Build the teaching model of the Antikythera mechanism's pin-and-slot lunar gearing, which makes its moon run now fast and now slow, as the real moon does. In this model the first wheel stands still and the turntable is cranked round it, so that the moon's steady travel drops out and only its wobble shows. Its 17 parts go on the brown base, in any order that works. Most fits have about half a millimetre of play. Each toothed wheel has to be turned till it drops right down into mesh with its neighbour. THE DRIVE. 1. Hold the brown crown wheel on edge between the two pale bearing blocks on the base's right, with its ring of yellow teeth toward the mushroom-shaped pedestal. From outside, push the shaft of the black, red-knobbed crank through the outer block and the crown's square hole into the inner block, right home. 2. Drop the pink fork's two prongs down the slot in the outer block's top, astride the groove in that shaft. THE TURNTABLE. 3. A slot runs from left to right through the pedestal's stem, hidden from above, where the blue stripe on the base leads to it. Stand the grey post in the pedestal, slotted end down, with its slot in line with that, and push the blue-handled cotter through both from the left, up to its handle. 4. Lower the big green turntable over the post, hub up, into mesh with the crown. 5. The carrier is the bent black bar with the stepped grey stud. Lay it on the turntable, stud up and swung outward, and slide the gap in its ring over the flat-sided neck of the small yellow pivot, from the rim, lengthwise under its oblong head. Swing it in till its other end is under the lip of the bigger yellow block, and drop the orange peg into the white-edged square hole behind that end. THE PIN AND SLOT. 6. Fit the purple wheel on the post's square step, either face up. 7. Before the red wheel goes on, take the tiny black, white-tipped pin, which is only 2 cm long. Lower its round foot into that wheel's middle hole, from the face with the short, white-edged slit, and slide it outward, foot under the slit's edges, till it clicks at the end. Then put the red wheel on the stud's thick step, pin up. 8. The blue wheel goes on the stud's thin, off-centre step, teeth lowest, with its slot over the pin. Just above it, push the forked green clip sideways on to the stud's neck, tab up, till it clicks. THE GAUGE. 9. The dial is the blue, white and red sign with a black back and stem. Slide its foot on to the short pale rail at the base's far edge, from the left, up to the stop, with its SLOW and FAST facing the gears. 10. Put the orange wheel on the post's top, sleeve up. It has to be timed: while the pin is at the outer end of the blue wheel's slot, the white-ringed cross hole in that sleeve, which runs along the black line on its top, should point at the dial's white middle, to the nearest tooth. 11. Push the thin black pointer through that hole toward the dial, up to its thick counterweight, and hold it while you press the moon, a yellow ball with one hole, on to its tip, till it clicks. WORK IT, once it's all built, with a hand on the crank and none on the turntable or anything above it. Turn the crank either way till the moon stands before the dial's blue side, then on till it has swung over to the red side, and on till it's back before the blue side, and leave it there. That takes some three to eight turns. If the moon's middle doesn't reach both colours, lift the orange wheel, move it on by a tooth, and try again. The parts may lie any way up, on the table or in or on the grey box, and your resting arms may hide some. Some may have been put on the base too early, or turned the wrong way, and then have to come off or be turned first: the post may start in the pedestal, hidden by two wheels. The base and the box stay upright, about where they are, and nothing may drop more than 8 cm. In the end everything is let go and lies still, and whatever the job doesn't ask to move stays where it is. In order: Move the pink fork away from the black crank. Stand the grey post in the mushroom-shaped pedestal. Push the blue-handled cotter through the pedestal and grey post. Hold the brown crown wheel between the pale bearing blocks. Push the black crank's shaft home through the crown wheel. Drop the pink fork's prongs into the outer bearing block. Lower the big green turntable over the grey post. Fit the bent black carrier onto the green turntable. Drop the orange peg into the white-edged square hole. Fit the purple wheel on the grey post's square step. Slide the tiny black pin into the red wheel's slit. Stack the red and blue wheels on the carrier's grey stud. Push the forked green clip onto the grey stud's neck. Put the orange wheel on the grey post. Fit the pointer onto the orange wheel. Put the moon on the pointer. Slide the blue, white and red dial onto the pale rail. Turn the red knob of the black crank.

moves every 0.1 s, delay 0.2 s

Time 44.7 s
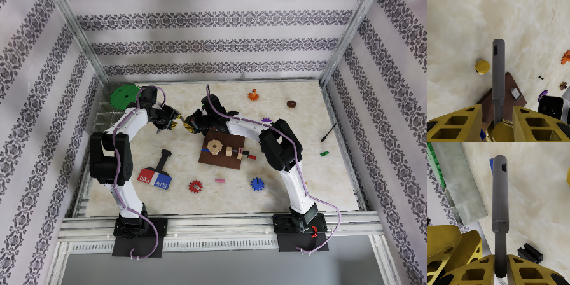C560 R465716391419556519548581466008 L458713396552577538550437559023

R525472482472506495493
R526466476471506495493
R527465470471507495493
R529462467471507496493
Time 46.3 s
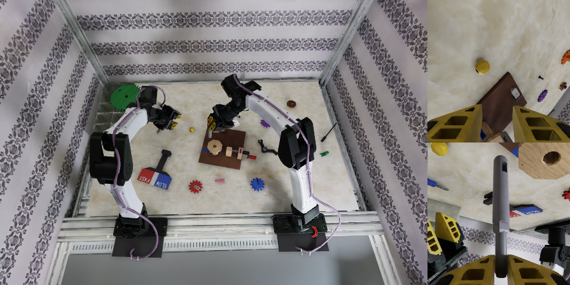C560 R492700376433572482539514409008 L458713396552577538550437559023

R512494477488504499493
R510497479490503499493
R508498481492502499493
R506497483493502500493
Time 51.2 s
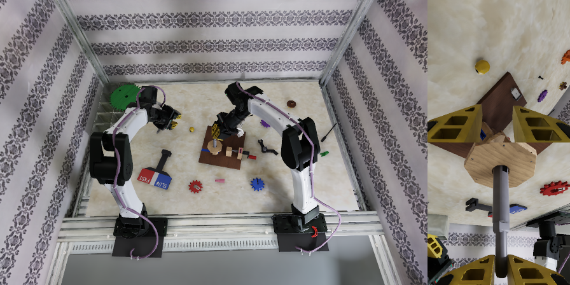C560 R496707369434571473538500407008 L458713396552577538550437559023

R499510502
R499509501
R500509501
R500510500
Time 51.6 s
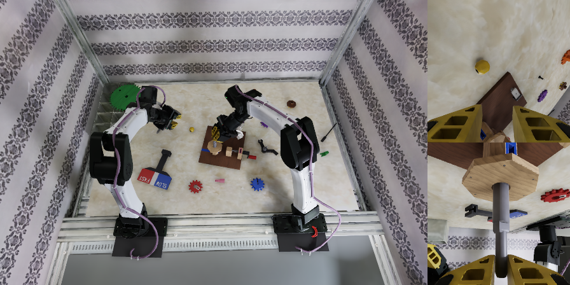C560 R496710369434571474538500407008 L458713396552577538550437559023

R500508500
R500505500
R500502501
R501502500
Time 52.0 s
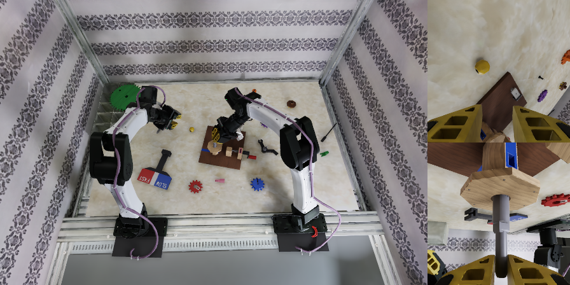C560 R496713369434570474538501407008 L458713396552577538550437559023

R501502500
R500503499
R500502499
R500502500
R501502500
R501502500
R501502500
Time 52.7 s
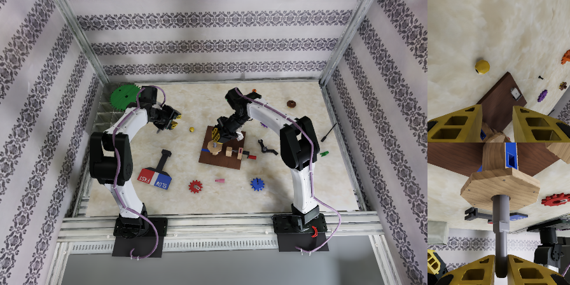C560 R496713369434570474538501407009 L458713396552577538550437559023

R501502500
R501502500
R501502500
R501501500500500499514
R500500500500500500510
R500500500500500500507
R500498501
R507490502
R514484502500499500500
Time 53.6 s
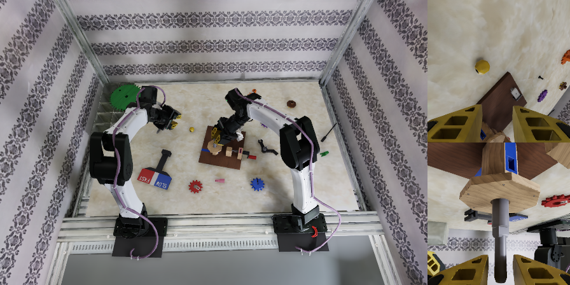C560 R496713369433570474538501407018 L458713396552577538550437559023

R518478505
R521471509501500501500
R515472509
R509479503
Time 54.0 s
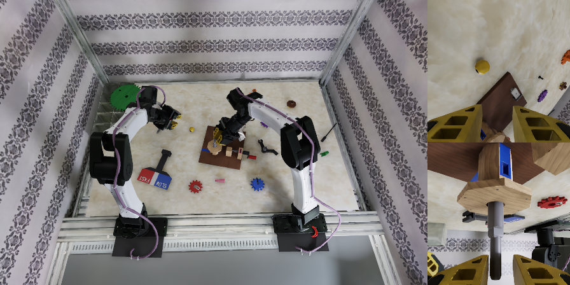C560 R500711371434570474538501407018 L458713396552577538550437559023

R503483498
R501483499
R501483500
R501483500
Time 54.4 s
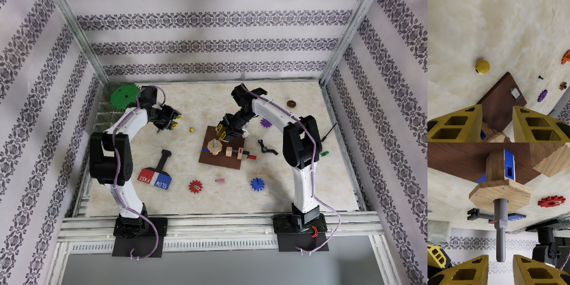C560 R502711371434570474538501407018 L458713396552577538550437559023

R500485500
R501489499
R501492499
R501493500
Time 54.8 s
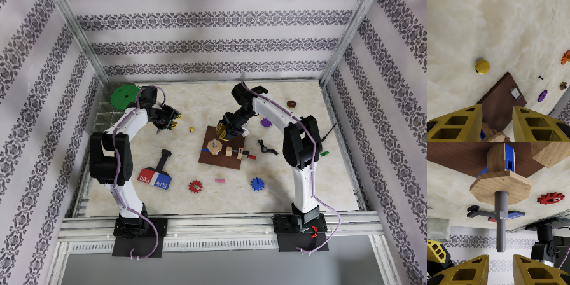C560 R502708371434570473538501408018 L458713396552577538550437559023

R500494501
R500494501
R500495501
R500496501
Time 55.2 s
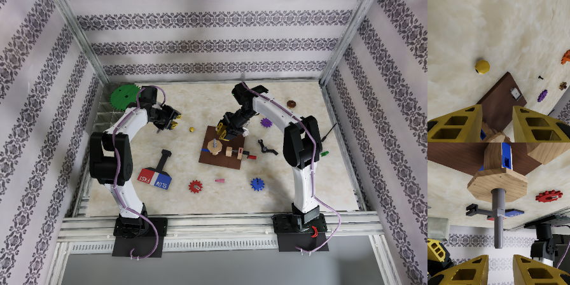C560 R502707371434570473538500408018 L458713396552577538550437559023

R500496501
R500497501
hold
hold
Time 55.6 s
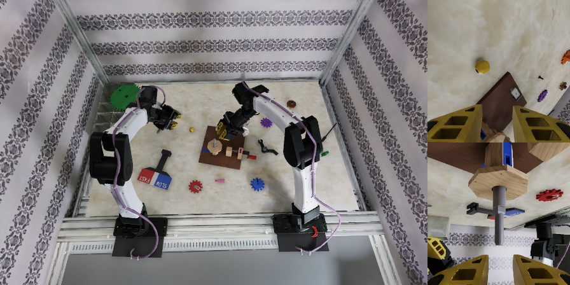C560 R502706371433570473538501408018 L458713396552577538550437559023

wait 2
L496503503502504505505
L491506506503508511505
L488509511505513516500
L486516514504516519500
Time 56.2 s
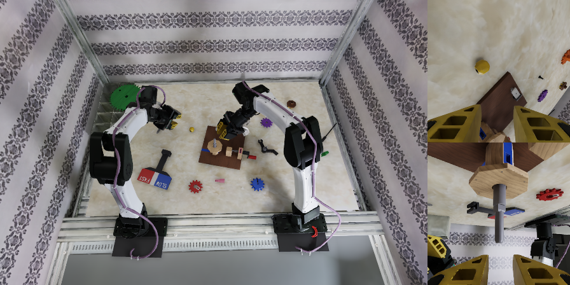C560 R502706371433570473538501408018 L458711397550577539554437556027

L484525512502518521500
L483528509500519522500
L481527507500520522500
L481525507500521521500
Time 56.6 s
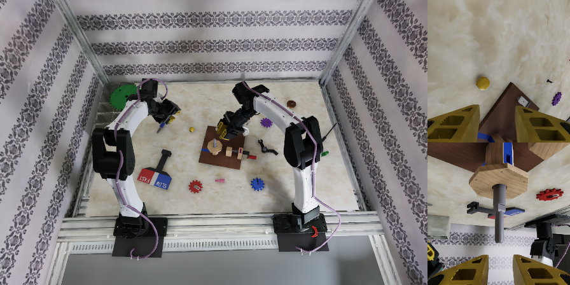C560 R502706371433570473538501408018 L455712403543582537570443544027

L480525506499522521500
L479526506498522521500
L478527504497522521500
L477527502496522520500
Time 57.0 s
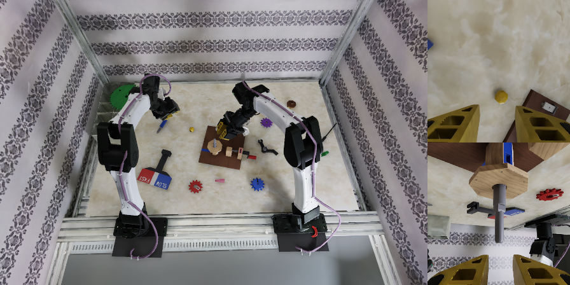C560 R502706371433570473538501408018 L452714407535588533586456526027

L477527501495522520500
L476527500495523520500
L476527499494523519500
L476528497493523519500
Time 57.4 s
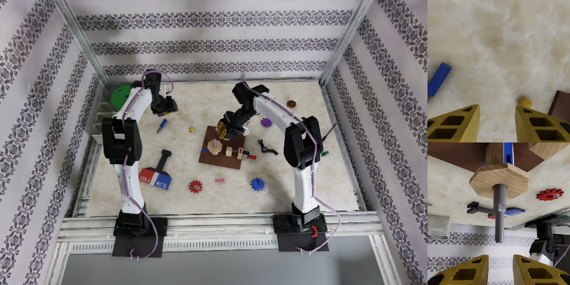C560 R502706371433570474538502408018 L448717411526593528596471507027

L476528497492524518500
L476528495491524518500
L477527494491523516500
L478526492490521515500
